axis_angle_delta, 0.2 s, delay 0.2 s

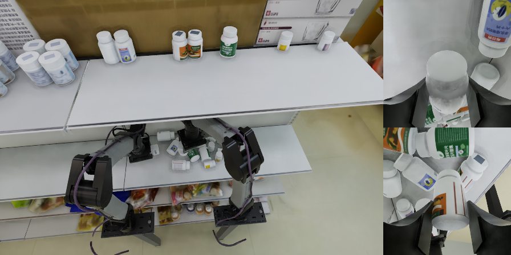R 283 -22 126, 4 2 -100, -96 -28 -5, 46. L 313 149 54, 29 5 -96, 95 15 29, 49. Camera -162 -29 911, 57 -4 -82, -8 -100 -1

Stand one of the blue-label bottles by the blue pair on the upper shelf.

right position: -3.2 -6.3 2.4; rotation: -0.87 -0.49 0.06 12.2; gripper: 0.2
left position: -2.4 1.0 6.4; rotation: 0.44 -0.83 -0.34 9.1; gripper: 0.7
